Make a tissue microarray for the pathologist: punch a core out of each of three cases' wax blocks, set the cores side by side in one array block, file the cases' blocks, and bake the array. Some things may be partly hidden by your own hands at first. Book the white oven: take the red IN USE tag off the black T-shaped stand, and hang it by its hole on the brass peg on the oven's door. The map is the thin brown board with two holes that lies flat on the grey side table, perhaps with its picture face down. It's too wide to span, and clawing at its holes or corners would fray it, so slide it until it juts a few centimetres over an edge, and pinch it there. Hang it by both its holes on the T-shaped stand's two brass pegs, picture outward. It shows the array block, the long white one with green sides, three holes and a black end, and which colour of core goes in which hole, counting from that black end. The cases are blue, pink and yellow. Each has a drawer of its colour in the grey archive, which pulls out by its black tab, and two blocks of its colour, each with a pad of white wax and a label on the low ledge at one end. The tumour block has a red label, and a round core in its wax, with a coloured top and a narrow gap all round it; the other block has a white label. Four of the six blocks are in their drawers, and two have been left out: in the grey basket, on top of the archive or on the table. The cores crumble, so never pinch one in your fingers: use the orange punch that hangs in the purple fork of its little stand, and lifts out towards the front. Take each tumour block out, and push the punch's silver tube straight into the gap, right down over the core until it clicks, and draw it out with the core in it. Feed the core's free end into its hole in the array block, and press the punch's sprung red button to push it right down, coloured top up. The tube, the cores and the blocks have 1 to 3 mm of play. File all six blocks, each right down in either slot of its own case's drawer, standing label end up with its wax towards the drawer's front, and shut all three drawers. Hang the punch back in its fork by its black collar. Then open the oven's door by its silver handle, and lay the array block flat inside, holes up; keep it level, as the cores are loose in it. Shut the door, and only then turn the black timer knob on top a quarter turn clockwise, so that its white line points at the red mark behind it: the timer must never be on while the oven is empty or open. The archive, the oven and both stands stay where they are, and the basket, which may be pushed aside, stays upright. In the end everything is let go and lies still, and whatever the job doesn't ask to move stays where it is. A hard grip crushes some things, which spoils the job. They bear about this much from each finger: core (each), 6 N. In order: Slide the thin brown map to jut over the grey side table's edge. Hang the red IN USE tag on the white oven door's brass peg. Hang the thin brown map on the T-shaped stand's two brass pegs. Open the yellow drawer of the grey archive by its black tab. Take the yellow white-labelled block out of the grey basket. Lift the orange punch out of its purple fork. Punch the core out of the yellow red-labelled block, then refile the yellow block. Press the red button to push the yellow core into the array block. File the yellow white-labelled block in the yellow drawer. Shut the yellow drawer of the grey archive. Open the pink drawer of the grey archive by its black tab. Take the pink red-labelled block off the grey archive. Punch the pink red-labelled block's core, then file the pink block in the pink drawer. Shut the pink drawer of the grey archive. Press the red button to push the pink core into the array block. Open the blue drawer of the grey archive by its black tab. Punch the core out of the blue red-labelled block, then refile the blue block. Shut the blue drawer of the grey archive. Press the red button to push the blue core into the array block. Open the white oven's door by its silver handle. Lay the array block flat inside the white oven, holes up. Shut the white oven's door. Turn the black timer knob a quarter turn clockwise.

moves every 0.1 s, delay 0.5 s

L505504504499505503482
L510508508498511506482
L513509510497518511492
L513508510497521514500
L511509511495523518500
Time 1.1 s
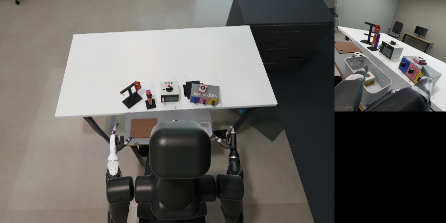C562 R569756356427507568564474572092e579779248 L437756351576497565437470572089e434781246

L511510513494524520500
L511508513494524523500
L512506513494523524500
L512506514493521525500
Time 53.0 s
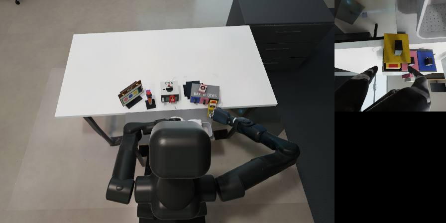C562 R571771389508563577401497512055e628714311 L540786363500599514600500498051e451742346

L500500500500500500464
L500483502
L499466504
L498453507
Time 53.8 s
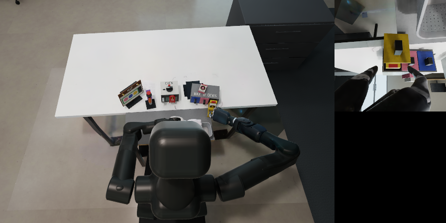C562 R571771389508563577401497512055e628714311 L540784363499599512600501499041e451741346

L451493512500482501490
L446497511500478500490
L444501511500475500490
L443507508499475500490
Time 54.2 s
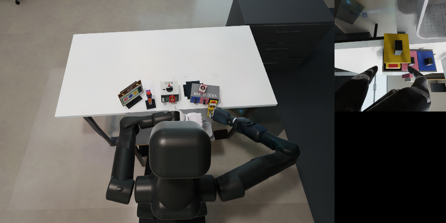C562 R571771389508563577401497512055e628714311 L537768366500599514600500501041e447733350

L443510507499475500490e466528475
L444514507499475500490e470534471
L447519504498475499490
L448523504498477499490
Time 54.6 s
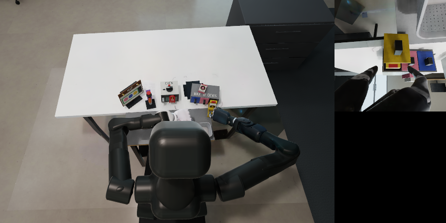C562 R571771389508563577401497512055e628714311 L519765370496599515596499527041e433733347

L450525504498479497490e481542458
L452529504498480498490e485537459
L454533502497482500490
L463533499496489501490
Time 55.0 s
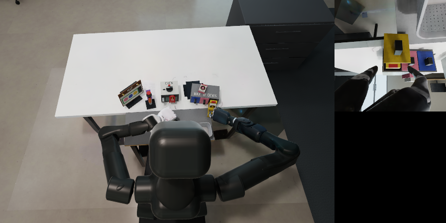C562 R571771389508563577401497512055e628714311 L498767375491599514581499558041e421742338

L469530500497495501490e491521470
L482521500e501522475
L493517497
L502513496
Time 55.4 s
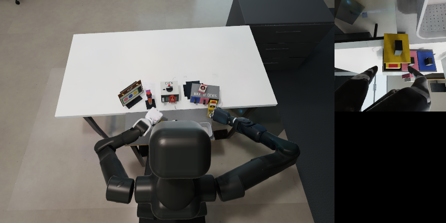C562 R571771389508563577401497512055e628714311 L480774378490599512562496578041e415755326

L503510498
L502505499e511513491
L502502498e510512492
L503503497
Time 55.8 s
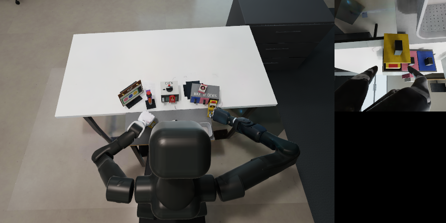C562 R571771389508563577401497512055e628714311 L469784379487599508556500583041e412761316

L502503498
hold
hold
hold
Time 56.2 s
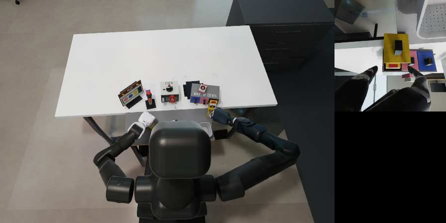C562 R571771389508563577401497512055e628714311 L469786379488599509556499583041e413764314

hold
hold
hold
L500500500500500500520
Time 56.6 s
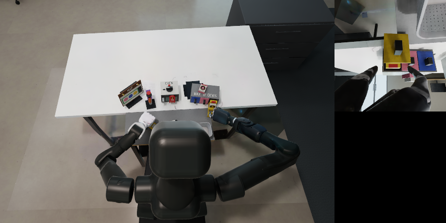C562 R571771389508563577401497512055e628714311 L470786378489599509556499583041e415765313

L500500500500500500520
L500500500500500500516
L500500499500500500505
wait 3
L501487499
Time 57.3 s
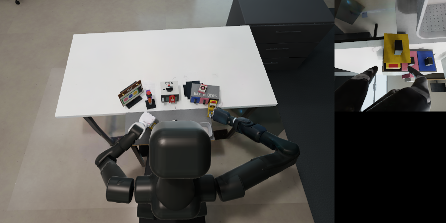C562 R571771389508563577401497512055e628714311 L470786378489599509556499583049e415766313

L502473499
L501478500508501501524
L499486502517503502524e502513482
L497498497522506505513e499521465
L498507491523509506500
L499510489523513508500
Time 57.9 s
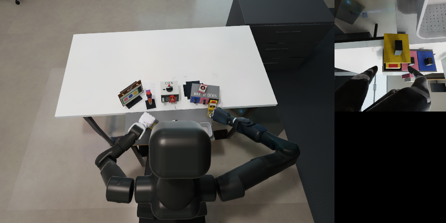C562 R571771389508563577401497512055e628714311 L470785377488599507556502583051e415766312

L495512489523515510500
L492512491522517511500
L491514492520519513500e474492473
L490512494518522514500
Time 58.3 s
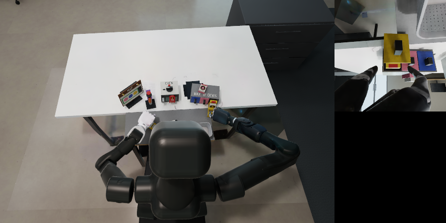C562 R571771389508563577401497512055e628714311 L469777379484593534561482577072e414768308

L490509496516523514500
L488507498513525515500
L489507499511527516500
L488504503509528516500
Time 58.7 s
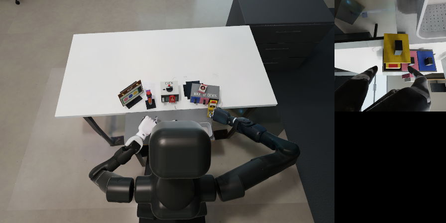C562 R571771389508563577401497512055e628714311 L470778376485571569579467551072e407769296

L489502504506528516500
L489500506502527516500
L491499507500526515500
L493498508499521511500
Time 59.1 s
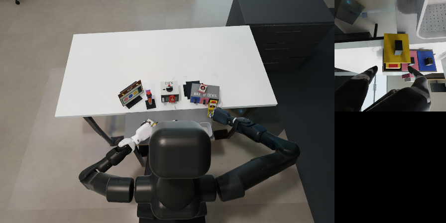C562 R571771389508563577401497512055e628714311 L469782373502554584596475514072e397762293

L495499508497516509500e501470534
L497499506498508505500e501479522
L497496506501503503500
L498496503
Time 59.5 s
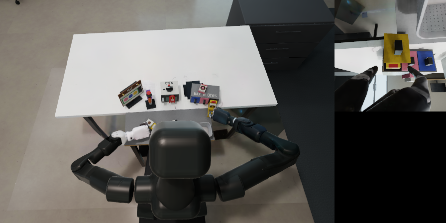C562 R571771389508563577401497512055e628714311 L466785371525553581596494473072e391750303

hold
hold
L499498501
hold
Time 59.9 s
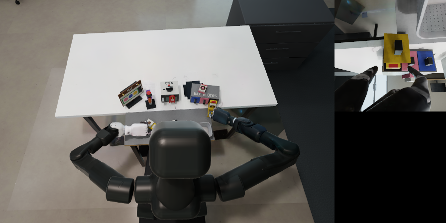C562 R571771389508563577401497512055e628714311 L465785373534559573590502456072e391742312

hold
hold
hold
L502505502500501499500
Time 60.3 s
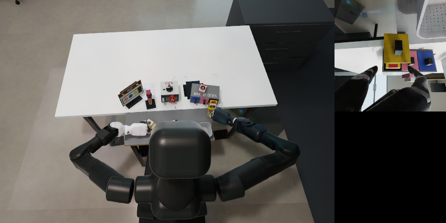C562 R571771389508563577401497512055e628714311 L465785373534559574590503456072e391741313

L504509504500502499500
L505511505
L507507503500502500500e506498509
L506504503e504496510
L505503505
L505503507
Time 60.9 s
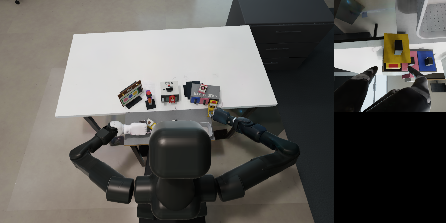C562 R571771389508563577401497512055e628714311 L464786374535558574590503456072e391741313

L506504506
L506504505
L505502502
L504501500
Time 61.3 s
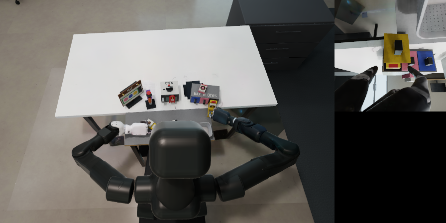C562 R571771389508563577401497512055e628714311 L465789375535558573589503454072e393741316

L503500500
L503500500e500497503
L502500500
hold
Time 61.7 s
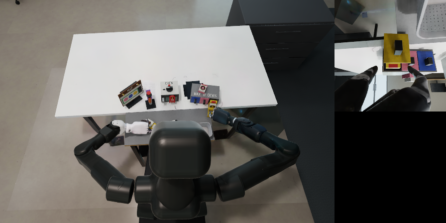C562 R571771389508563577401497512055e628714311 L466790377535558573589503454072e395742318

hold
hold
L500500500500500500460
L500500500500500500460
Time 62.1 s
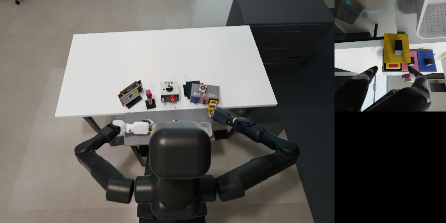C562 R571771389508563577401497512056e628714311 L467790377536558573588503453072e395742318

L500500500500500500460
L500500500500500500460
L500500500500500500460
L500495500
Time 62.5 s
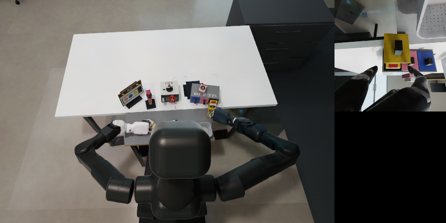C562 R571771389508563577401497512056e628714311 L467790377536558573588503453065e395741319

L499491501500499499490
L499493499500486499490
L497497497500474500490
L500500489499471499490
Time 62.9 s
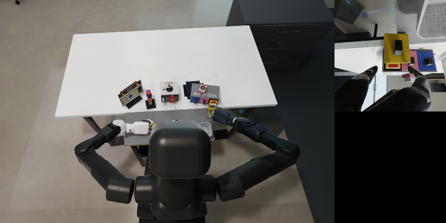C562 R571771389508563577401497512056e628714311 L467790377537558573588503453058e395741319

L502504486498471498490
L504502488499471498490e503523480
L505501490500471498490e511528485
L508500490499472497490
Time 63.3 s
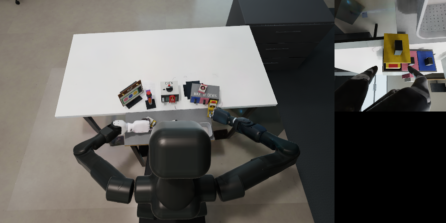C562 R571771389508563577401497512056e628714311 L467787380526557578594504466058e394742317

L510501490499472496490
L511500492500471496490
L512500493500471496490
L513501495499471496490
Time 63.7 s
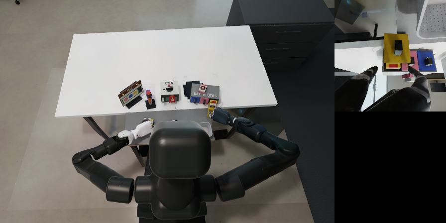C562 R571771389508563577401497512056e628714311 L465788378489556582599505510058e393749308

L513501496499471496490
L513504497500484497490
L513508497500496497490e524518486
L505506498e510511486
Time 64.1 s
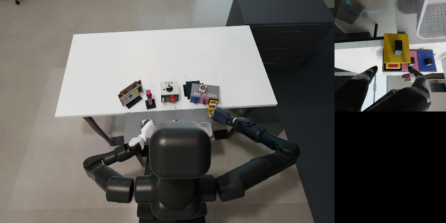C562 R571771389508563577401497512056e628714311 L465788377456555571586505550058e404762306

L500505497
L501502499499500500523
L500499500500500500523
L501499500500500500518
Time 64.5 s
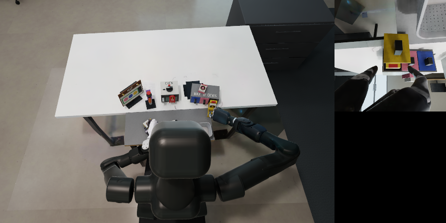C562 R571771389508563577401497512056e628714311 L469788376439557555568502574058e420772306

L501499500500500500505
hold
hold
hold
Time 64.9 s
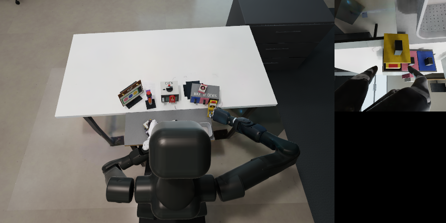C562 R571771389508563577401497512056e628714311 L469790376438557554567502574064e422775303

L502492498
L505483496
L507478496
L508477496e512505499
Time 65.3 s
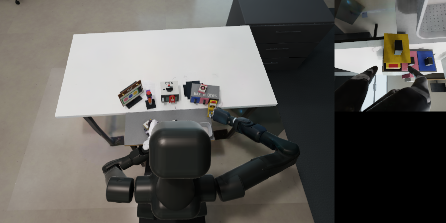C562 R571771389508563577401497512056e628714311 L469790376438557554567502574072e422775303

L505473501499503497500e507501505
L503470503496504493500
L498467508493508488500
L495463513492510484500
L488465517491510481460
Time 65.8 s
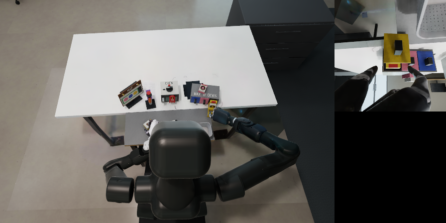C562 R571771389508563577401497512056e628714311 L470784374438557554567503574072e423774305

L487469518490510477460e452460516
L484476518490508475481e452464505
L479483519490505475500
L481489517489502473500
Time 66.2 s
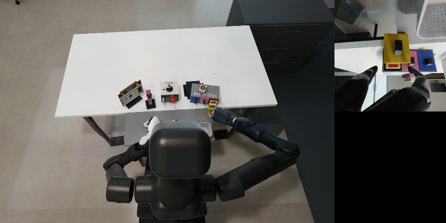C562 R571771389508563577401497512056e628714311 L474776374453572551574501567072e422772309

L483493515489501472500
L486497513489499470500e485496486
L487500512489498469500e489499487
L487503512489495470500
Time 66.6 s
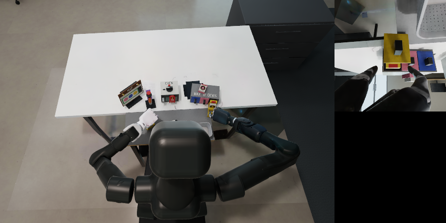C562 R571771389508563577401497512056e628714311 L473765378491590543583482553034e408760313

L488505512489493470500
L491505511490492469500
L494506510490491469500e511517487
L495508510489488470500e514518486
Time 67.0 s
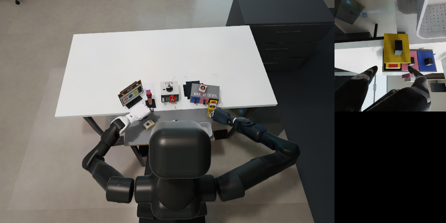C562 R571771389508563577401497512056e628714311 L470760383534589530571455554034e402758309

L495509510489487471500
L497510510489486471500
L497509511489484471500
L498508510488483471500
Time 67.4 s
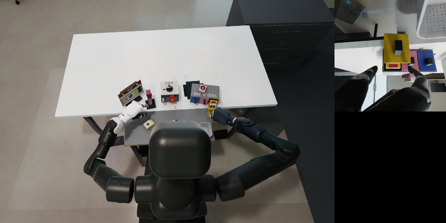C562 R571771389508563577401497512056e628714311 L465759388567570525542437565034e404763304

L500507510488483472500
L501507510488482473500
L501506511487481473500
L503506513486481474500
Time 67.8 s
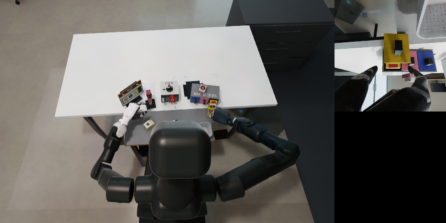C562 R571771389508563577401497512056e628714311 L463760392585542531503436577034e412771300

L504504516486481475500
L506503517488483478500
L507503517489485481500
L509504521491489487500
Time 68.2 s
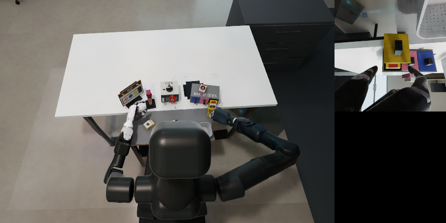C562 R571771389508563577401497512056e628714311 L461763397586515549462455581034e427779295

L511505525494493492500
L508503518497497496500
L504499508
L500498502
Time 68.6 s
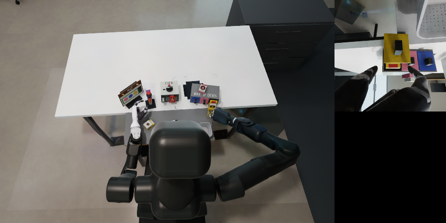C562 R571771389508563577401497512056e628714311 L461767402573501569432486572034e445783296

hold
hold
hold
hold
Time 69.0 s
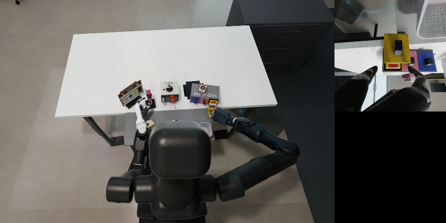C562 R571771389508563577401497512056e628714311 L463769409566500575425498566034e455782301

hold
R500497511504501500500 L502500504
R501494522508502499500 L504499508
R499501528511502498500 L505498509
R495509526510501498500 L505498507
R494515522508501499500 L504498505
R495515517506501500500 L503499504
R496511508 L502499503
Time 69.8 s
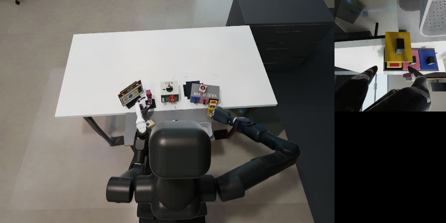C562 R572770392509561579401498513056e627715311 L463768410566500575425499566034e455781302

R496508507 L502499503
R497506508501499500500 L502499503e494499504
R498506509e495514502 L502498503e493499504
R497505508501500500500e495514501 L503499502
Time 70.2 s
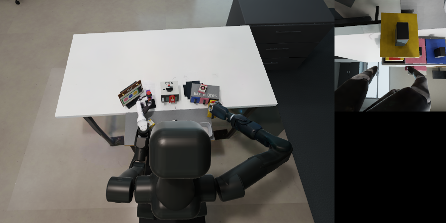C562 R572771402513549586401498515056e624720316 L465768413566500575425499566034e456780305

R498508505 L501499502
R499512503499500499500 L502499502
R499508505 L502499502
R498506505 L502499502
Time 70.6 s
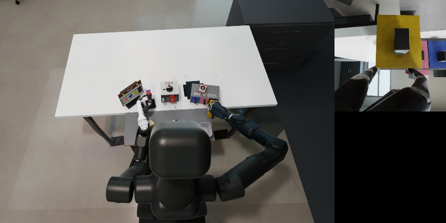C562 R572773406513547588401498516056e622724318 L465768414566499575425500566034e456780306

R498503502
R498502500
R499502499
R499502499
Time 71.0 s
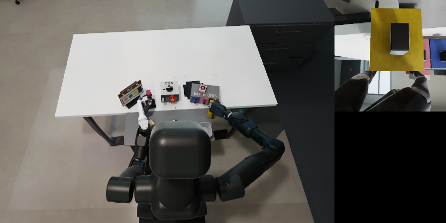C562 R572774409514545588401498517056e620727319 L466768414566499575425500566034e455780307

R499502499
hold
hold
hold
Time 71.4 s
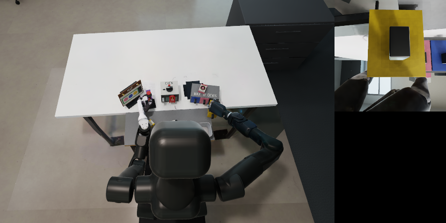C562 R571775409514545588401498517056e619728320 L466768415566499575425499566034e455779307

R500504504 L500500500501500500466
R501507508 L500500500501500500466
R500509510 L500501500500500500484
R499509510 L500500500500500500483
R498505507 L500500500500500500483
R498501503
